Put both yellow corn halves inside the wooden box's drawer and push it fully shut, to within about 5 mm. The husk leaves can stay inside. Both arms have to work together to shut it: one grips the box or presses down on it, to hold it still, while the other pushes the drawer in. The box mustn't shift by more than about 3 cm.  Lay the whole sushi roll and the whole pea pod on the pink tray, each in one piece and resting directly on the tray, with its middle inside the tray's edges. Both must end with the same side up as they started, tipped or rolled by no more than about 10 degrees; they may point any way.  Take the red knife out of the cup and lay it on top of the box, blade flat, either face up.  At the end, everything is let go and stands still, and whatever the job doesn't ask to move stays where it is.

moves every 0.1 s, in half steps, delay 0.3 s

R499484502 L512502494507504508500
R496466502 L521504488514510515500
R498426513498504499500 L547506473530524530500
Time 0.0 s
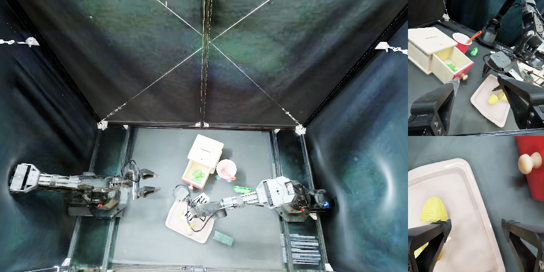C564 R493797297483596521433504426063 L457757318598518513519460411063

R497390520497506500500 L567504462542534541500
R514368545493512500500 L577512455552546548500
R530362564490518497500 L581514447555552550500
R550378581485524494500 L576520444555560547500
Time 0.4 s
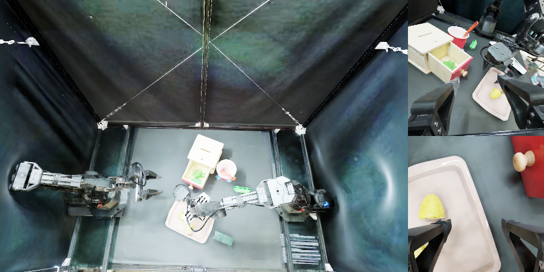C564 R495791298489597521432508427063 L463760314594533505513476404063

R565392587480526493500 L572520441551564545500
R581414589477530491500 L565524438541566542500
R595430587474532488500 L562524436539570541500
R605448577472532487500 L553526437534572538500
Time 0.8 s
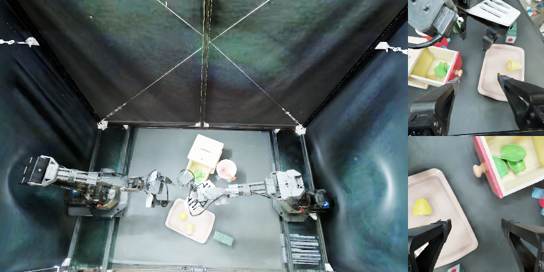C564 R503774310498599514424507436063 L476766304578562490478512403063

R608454569470530490500 L548524438532574534500
R609462555469530492500 L541526441528574530500
R609470545468532494500 L535526442525574530500
R588488525472526497500 L527528446519574529500
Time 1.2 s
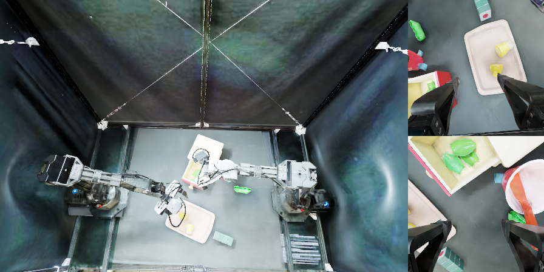C564 R523765326509599494412505454063 L485776292547585477429521433063

R569502514478520499500 L522528447516574526500
R538504503487510501500 L518530451511570523500
R514498498493502502500 L515532452506568522500
R501492498 L511532458503556517500
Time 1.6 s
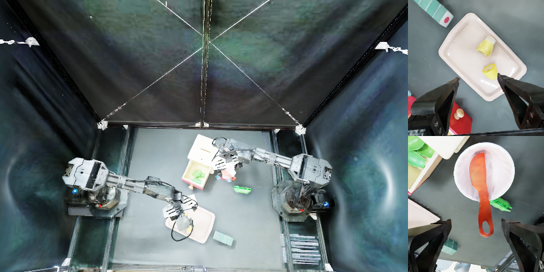C564 R538764331511597479406503467063 L488784284520594473405512471063

R498492499 L509532464499546514500
R500492500 L509512477498526506500
R500492500 L508490486497510500500
R500492500 L509476491
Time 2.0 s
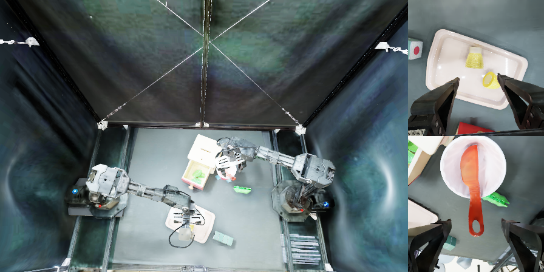C564 R539765331511596476405502468063 L488795276494596474401497510063

R500492500 L508474493496500495500
R500494503 L509476494498500493500
R499494502 L509476494498500493500
R500494500 L508474493
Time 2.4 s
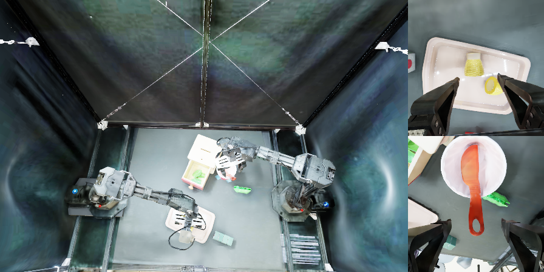C564 R539764330510596476405502468063 L488796276492596474401496513063

R500494500 L506476495
R500494500 L506474495
R500494503 L506474495
R500494500 L507476498
R500494500 L505476496
R499494502 L508476496
R500494500 L508476496
R500514497 L509494491498502496500
R504538495 L511514485
R504548495 L513522482496502495500
R503550492 L511520481496502495500
R503542490 L506514485
R500536490 L502510487
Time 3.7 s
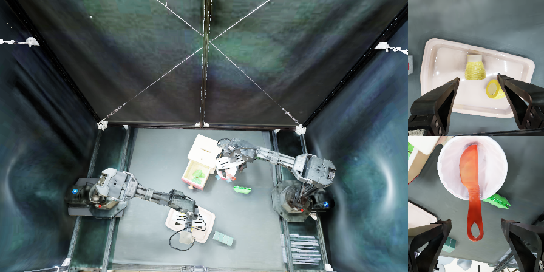C564 R540770330509597476405501468063 L489802274493596475401496514063

R499522492 L501498488
R498514493 L503488492
R498510493 L502482497
R498508493 L502480497
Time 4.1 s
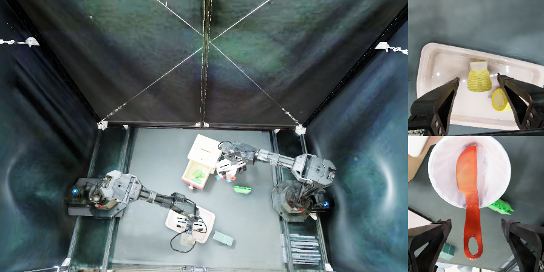C564 R541775330508597476405500469063 L489806273493596475401496514063

R498508493 L502480497
R498508493 L505480496
R498508493 L504480495
R499508494 L504478495
R498506493 L504480495
R498506493 L504480495
R496506495 L504478495
R498506496 L504480495
R498506493 L504480495
R498506493498496499460 L504480495498500496460
R496508495500496497460 L504480495496500495460
R496506495500496497460 L504480498498500496473
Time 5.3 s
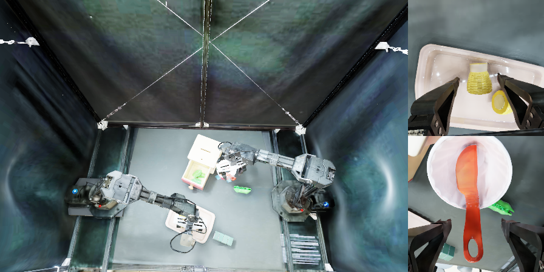C564 R541775329508597476405500469063 L489806273492596475401496514063

R496506495498496499477 L502480497498500496488
R496506495498498499488 L504478495498500496489
R498504496498498499488 L504480495498500496490
R498504496500498500488 L504478495498500496490
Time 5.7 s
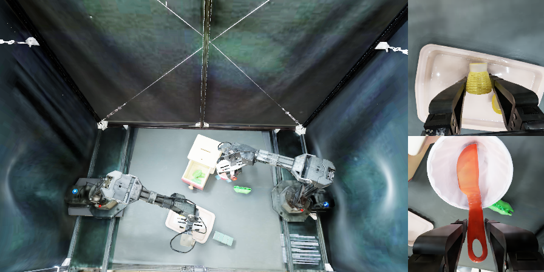C564 R541775329508597476405501468020 L489807273493596475401496514033

R498504496 L502480494
R498506496 L504480495
R498504496 L502480497
R498506496 L504480495
R496504495 L502450497
R498506496 L504420498
R497478498 L522400538501508491490
R496452495 L542388575505512484490
R495418496 L546398613509514481490
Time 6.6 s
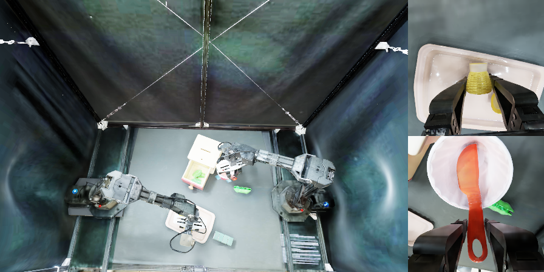C564 R541775329509597476405501468020 L488803274491597476401494516033

R491394499 L545404635510512483490
R491384499 L537412639512514484490
R494382498 L530414636513514485490
R497378508499492509490 L519416633514512488490
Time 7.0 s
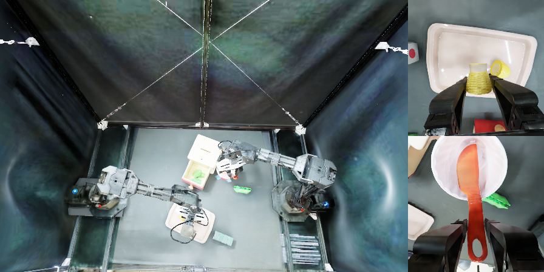C564 R541763329510596475405502468020 L494792292494598482403499526033

R503376517495484514490 L512420633515512489490
R517416542489466529490 L503424631514510491490
R526454563485452544490 L497432626514508491490
R527490574490448555490 L493448609513506492490
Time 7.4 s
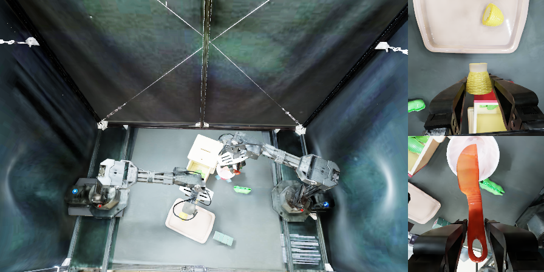C564 R541746330509596474407499463020 L497785312495599490406499535033

R525510570493448557490 L491464587510506493490
R513518564502450561490 L497482552506504492490
R501520563507450565490 L500498524503500492490
R485520561518452567490 L500514507502500494490
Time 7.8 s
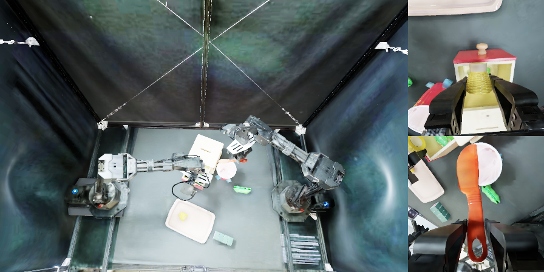C564 R546743343488593466434467433020 L496781332495600498408497540033

R471520560524456565490 L499526502
R450514562534460565490 L499540502
R435510562540460564490 L499550502
R414512561545464560490 L499542502
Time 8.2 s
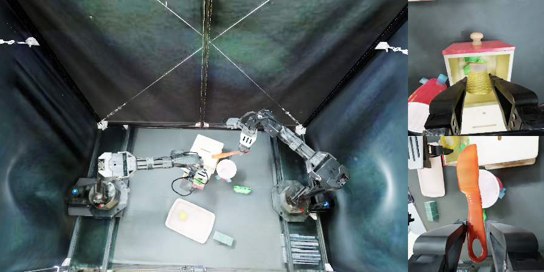C564 R545747353466588468470457415020 L496786334497600499409498540033

R399518560548470557490 L499534502
R406546550540478544490 L499512502
R417568539531484535490
R444588519519490521490 L498486499
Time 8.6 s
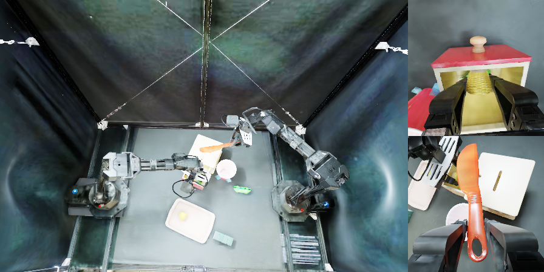C564 R532749364441578481507481402020 L496796334498600500409498541033

R466598510509496511490 L498486499
R483586503 L500484500
R492572497499502502490 L498486499
R494560495 L498484499
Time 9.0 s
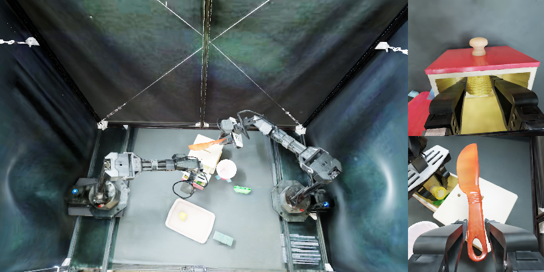C564 R523762369430571488517500401020 L496798334498600500409498541033

R492556494 L498486499
R492546494 L498484499
R492540494 L498486499
R494532495 L498484499
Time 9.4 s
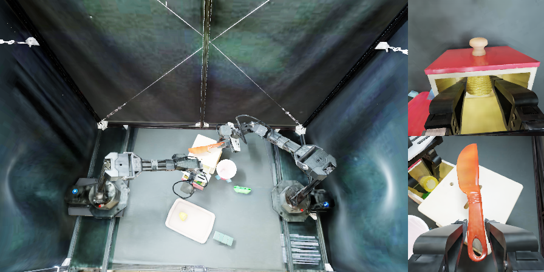C564 R523773370430571489516501401020 L496798334498600500409498540033

R493530492 L498484499
R493522492 L500484500
R493512492 L500484500
R496512492 L498484499
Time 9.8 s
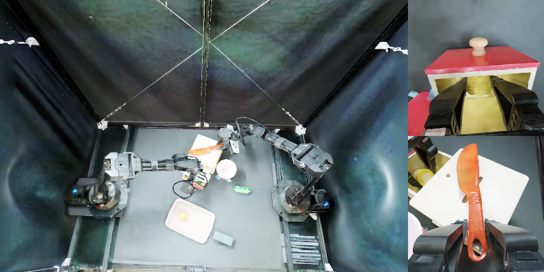C564 R522778370430570489516501401020 L496798334498600500409498540033

R496512492 L498484499
R496512492 L500482500
R494510491 L498484499
R496512492 L498484499
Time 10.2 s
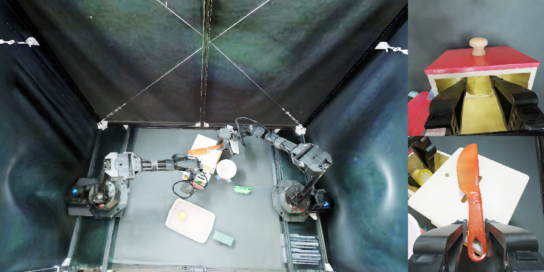C564 R522778370429570489515501401020 L496798334498600500409498540033

R496514492 L501484498
R496514492 L500484500
R496512492 L498486499
R496512492 L500482500
R498510493 L500484497
R498510493 L500482500
R498508493 L498486499
R498510493 L498484499
R498510493 L498484499
R496510492 L498486499
R496510492 L498484499
R499510492 L500482500
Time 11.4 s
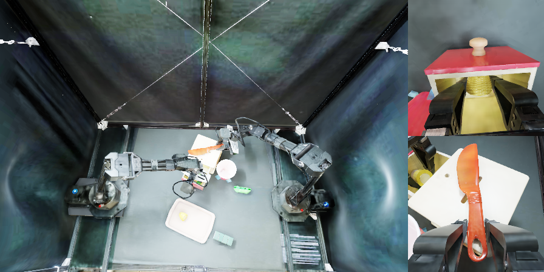C564 R522778370429570489515500401020 L496798334498600500409498540033

R498510493 L498484499
R498510493 L498484499
R499510492 L500482497
R499510492 L498484499
R498510493 L500484500
R499510492 L500482500
R498510493 L498484499
R499510494 L500482500
R499510492 L498484499
R498510493 L500484500
R499510492 L500482497
R498510493 L500482500
R499510492 L500484497
R498510493 L500482500
R499510492500498497540 L501484498500498497515
R498508493500498497540 L498484499498498499515
R500510490500496497534 L498484499498500499510
R500510490500496497515 L500484500
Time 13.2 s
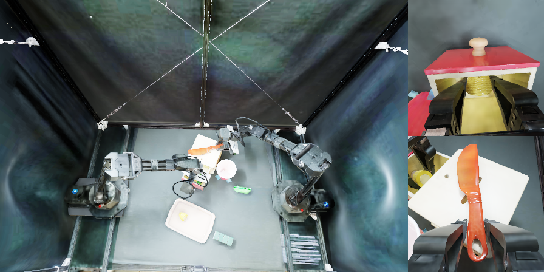C564 R522778370429569490514500401029 L496798334498600500409498540036

R500510490 L503484500
R500510490 L503484502
R501512488 L503484502
R500512490 L503484502
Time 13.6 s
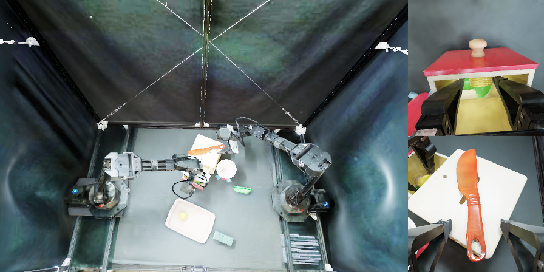C564 R522778371429569490514500401062 L495798334497600499408497540046

R500512490 L504456501
R501512488 L504428501
R500510490 L507392498500494493500
R500510490 L510364493501492491500
R500520490 L505386446500460490500
R498528489 L498418397498430489500
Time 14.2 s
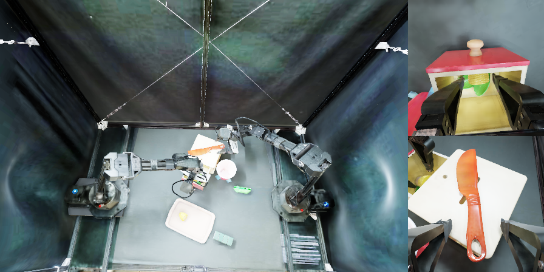C564 R522778371429569490514500401062 L495790334495600498408496539046

R500530490 L489460366497416488500
R501526488 L478490357495414489500
R504524491 L467512369493414492500
R505526489499496494500 L460518379493416492500
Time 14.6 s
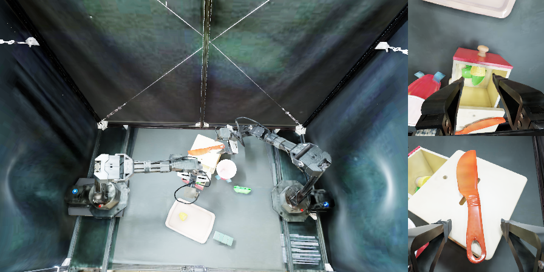C564 R521778371428569490514501401062 L494780320498600498400498502046

R503524490499496494500 L454524387492420494500
R503524490499496494500 L452528393490424493500
R504526491499498494500 L460532419492442494500
R503526490499496494500 L471534442494458495500
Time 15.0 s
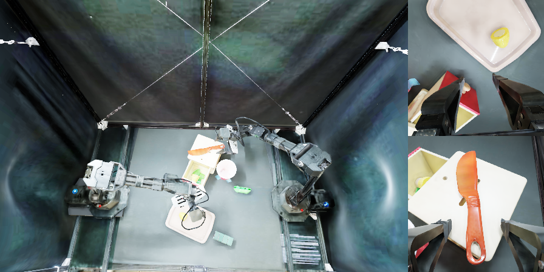C564 R521778371428568490514501401062 L486787298501600495414499448046

R504524491499496494500 L485516469496476495500
R504524488499496494500 L498500489499490494500
R504526488499496494500 L502490497
R505524489499496494500 L504488498
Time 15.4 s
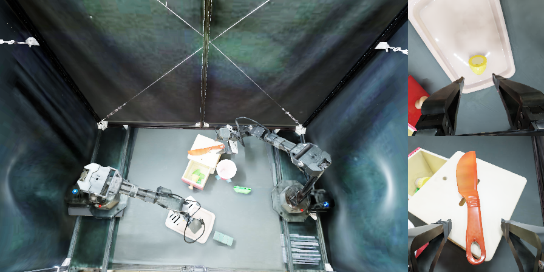C564 R521778371428568490514501401063 L480794286503600493434497425046

R503524490499496494500 L502488497
R505526489499496494500 L504486498
R505524489499496494500 L503486500
R504524491499496494500 L502486497
